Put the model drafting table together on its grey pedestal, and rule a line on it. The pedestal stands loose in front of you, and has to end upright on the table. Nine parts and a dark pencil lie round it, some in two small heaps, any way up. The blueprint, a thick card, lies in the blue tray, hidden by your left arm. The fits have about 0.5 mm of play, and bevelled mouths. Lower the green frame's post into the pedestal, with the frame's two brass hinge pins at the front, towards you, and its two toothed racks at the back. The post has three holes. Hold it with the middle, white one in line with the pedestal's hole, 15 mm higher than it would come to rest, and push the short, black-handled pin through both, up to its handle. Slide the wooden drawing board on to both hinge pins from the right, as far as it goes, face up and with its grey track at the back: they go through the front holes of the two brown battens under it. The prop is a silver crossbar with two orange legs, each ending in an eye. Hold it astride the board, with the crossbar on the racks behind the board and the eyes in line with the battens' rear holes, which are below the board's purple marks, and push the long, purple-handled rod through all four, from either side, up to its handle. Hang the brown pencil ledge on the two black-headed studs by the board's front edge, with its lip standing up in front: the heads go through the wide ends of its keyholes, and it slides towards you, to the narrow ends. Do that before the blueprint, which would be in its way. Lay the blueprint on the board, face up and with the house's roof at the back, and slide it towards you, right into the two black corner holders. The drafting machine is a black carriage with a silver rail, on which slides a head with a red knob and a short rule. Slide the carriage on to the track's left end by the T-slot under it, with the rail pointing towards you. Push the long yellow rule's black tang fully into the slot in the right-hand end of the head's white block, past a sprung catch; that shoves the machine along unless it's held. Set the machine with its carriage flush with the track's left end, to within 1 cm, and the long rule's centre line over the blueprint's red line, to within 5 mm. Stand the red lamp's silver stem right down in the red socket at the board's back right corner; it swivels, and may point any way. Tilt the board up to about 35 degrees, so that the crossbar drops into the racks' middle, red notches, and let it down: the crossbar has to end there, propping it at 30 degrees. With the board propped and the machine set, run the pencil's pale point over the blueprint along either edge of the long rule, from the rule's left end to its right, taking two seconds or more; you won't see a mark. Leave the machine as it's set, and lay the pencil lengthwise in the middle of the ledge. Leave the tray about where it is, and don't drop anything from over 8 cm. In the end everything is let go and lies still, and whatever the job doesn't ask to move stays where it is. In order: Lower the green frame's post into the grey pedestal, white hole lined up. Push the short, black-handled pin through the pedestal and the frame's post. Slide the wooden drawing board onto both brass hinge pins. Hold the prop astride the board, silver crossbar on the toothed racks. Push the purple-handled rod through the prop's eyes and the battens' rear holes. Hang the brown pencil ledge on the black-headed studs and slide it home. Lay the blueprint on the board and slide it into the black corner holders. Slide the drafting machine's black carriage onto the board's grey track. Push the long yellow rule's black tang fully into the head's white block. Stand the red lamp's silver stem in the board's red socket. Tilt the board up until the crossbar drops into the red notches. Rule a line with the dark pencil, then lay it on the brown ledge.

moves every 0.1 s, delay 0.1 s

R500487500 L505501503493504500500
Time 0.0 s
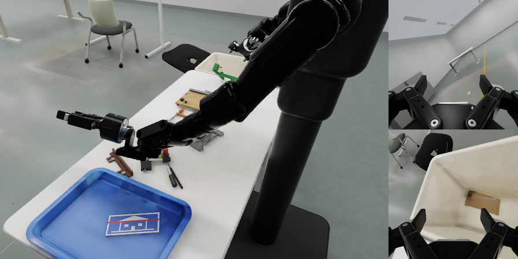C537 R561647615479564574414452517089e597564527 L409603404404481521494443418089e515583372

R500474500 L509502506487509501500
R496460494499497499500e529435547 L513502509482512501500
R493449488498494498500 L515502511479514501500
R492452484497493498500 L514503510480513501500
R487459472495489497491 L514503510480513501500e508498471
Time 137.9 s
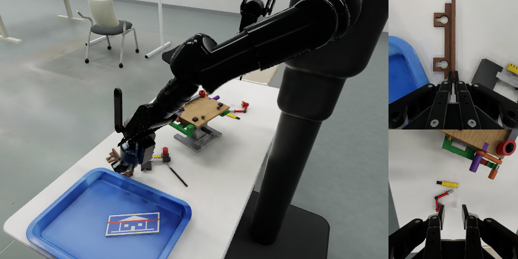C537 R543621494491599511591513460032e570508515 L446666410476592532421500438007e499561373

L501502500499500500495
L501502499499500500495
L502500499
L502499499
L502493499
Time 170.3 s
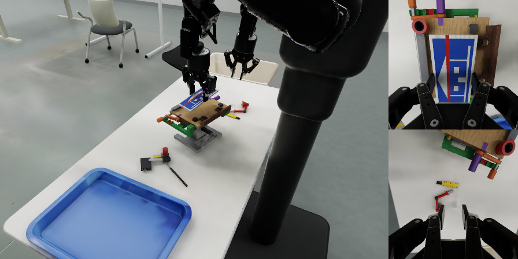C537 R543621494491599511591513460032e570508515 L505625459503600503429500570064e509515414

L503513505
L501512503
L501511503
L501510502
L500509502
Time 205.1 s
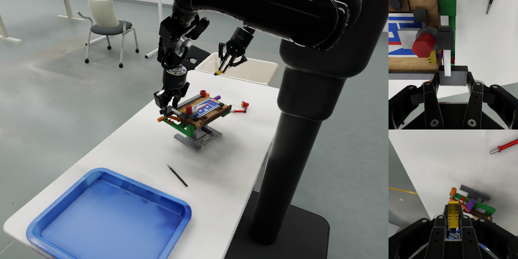C537 R528619504450584478420466550017e599522540 L478631449482597516569501572050e499523402

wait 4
L501499501
hold
L500499500
L500499500500501499490
L500500500
L501501501
hold
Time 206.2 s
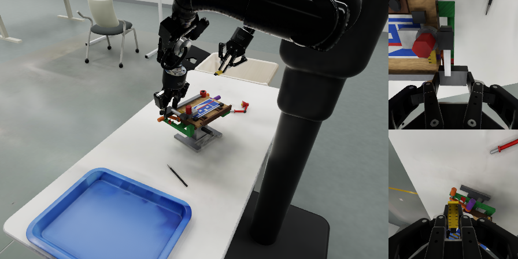C537 R528619504450584478420466550017e599522540 L478631449482597516570501572050e499523401

Le498504497
L501502501e498505497
L503502502
L502501503
L503501503
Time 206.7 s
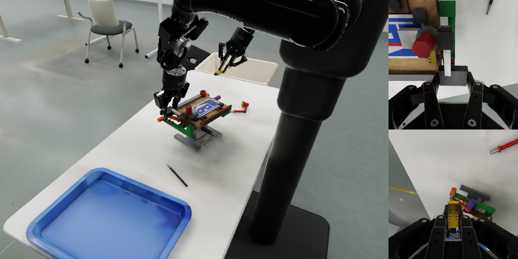C537 R528619504450584478420466550017e599522540 L478632449483597516570500571050e499524401

L503500504
L504500504
L505500505
L506500506
L507500508
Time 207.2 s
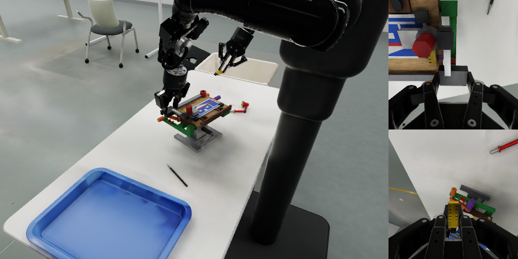C537 R528619504450584478420466550017e599522540 L479632450483597516570501572050e499525401

L507500508e500504501
L506499507e499503500
L506499507
L500500500500500500490
L500500500
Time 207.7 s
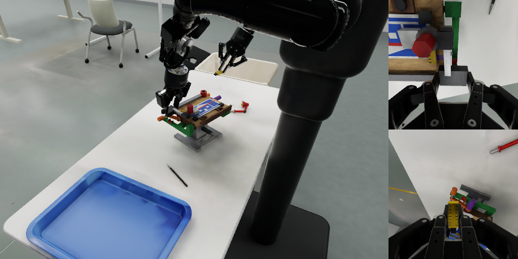C537 R528619504450584478420466550017e599522540 L479632451482597515570502572050e499525402

hold
hold
hold
hold
hold
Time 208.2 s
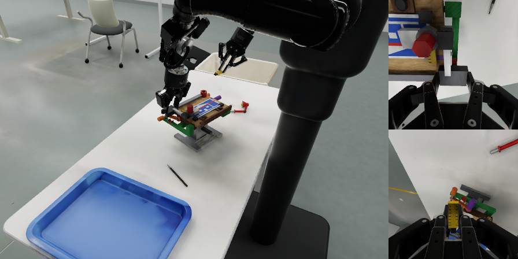C537 R528619504450584478420466550017e599522540 L479632451482597515570502572050e499525401

hold
L500500501500501499490
L500499501501503499490
L500499502501503499490
hold
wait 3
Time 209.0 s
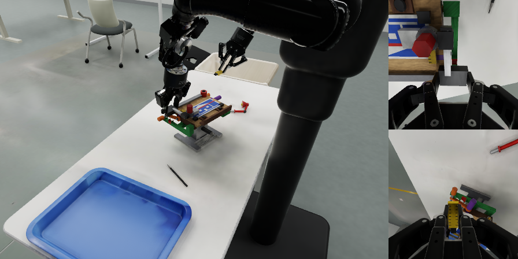C537 R528619504450584478420466550017e599522540 L479631451483597516571501570050e499525401

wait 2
L502500502
L503500502
L504500503
L505500504
L506500505
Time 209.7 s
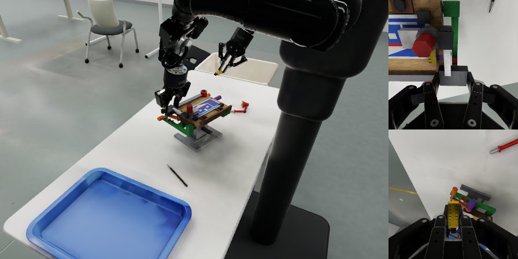C537 R528619504450584478420466550017e599522540 L479631451483597517571501570050e499525401

L507500505
L507500505
L506500505
L506500504
L505500503
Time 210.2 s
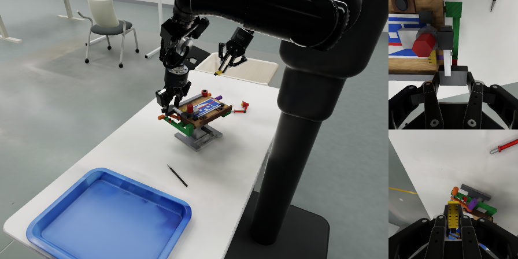C537 R528619504450584478420466550017e599522540 L480632452482597517571501570050e499526402

L505500502
L504500502
L504500501
L504500501
L504500501500500499514
L504500501500500499506
L503500501
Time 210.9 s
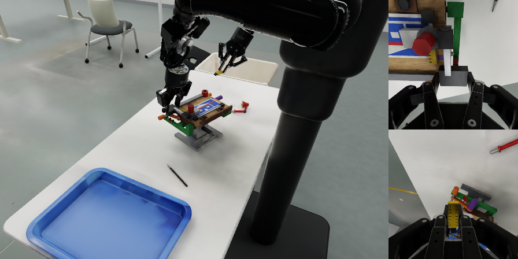C537 R528619504450584478420466550017e599522540 L481632453484597517571499570057e499526402

hold
hold
hold
hold
L498501498503501498500
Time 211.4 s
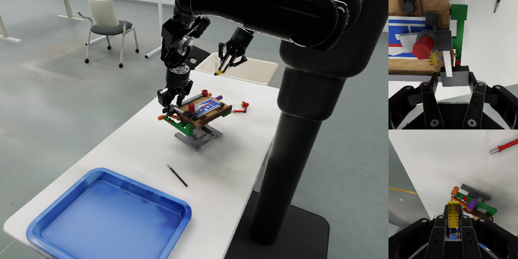C537 R528619504450584478420466550017e599522540 L481632453484597517571500570055e499526402

L498503498508502495500
L498503498508502495500
L498503497506501495500
L499503498504501497500
L499502498503500498500
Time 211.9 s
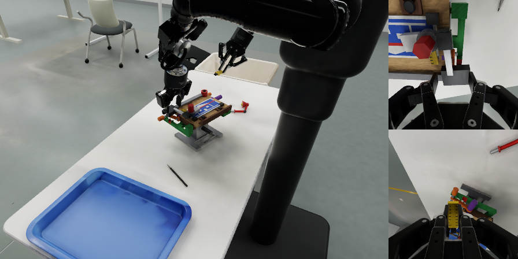C537 R528619504450584478420466550017e599522540 L481632453488597523572493569055e498526399

L499502498
L499502498
L499502498
L500502498
L500502498
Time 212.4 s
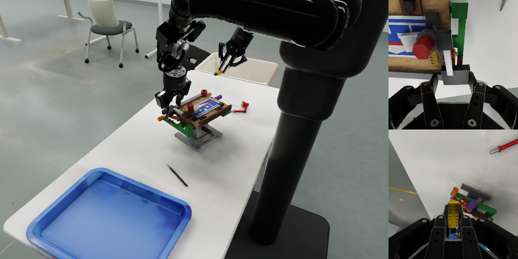C537 R528619504450584478420466550017e599522540 L480632453489596525572491569055e497526398

L500502498
L500502498
L500502498
L502502500
L503502501
L505502503
L505502503
L507502505
L509502506
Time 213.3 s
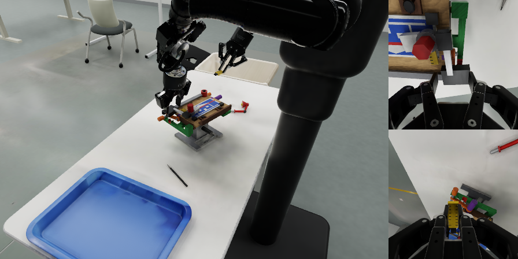C537 R528619504450584478420466550017e599522540 L480632453488596524572492569056e497526398

L500500500
hold
L500499500
L500498499
hold
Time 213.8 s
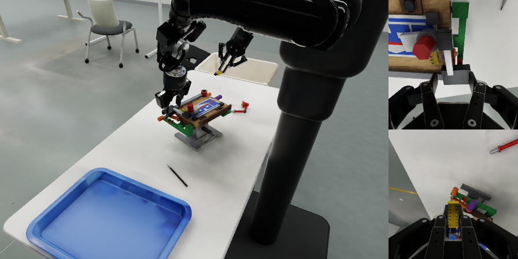C537 R528619504450584478420466550017e599522540 L480632453488596525572491569056e497526398

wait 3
L500502499
L500504498
L500505498
L500505498
L500505499
L500504499499500501483
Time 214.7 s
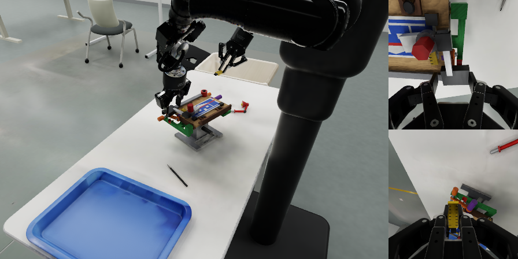C537 R528619504450584478420466550017e599522540 L480632453489596524572491569055e497526398

L501503500499500500483
L501502501499500500488
L501502501500500500488
L501501501500500500488
hold
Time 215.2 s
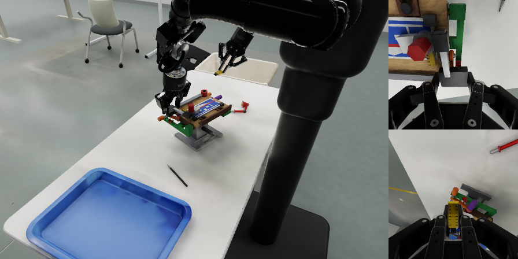C537 R528619504450584478420466550017e599522540 L480633452488596523572492569051e497527398

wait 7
L500500500499505500490
L499499499498511500490
L500500499498510500490
L500500499498508500490
L500500498499506500490
L500500498499504500490
hold
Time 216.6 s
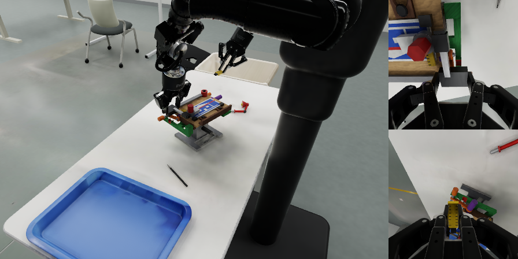C537 R528619504450584478420466550017e599522540 L480633453490597524578493563051e498527399

hold
hold
hold
hold
hold
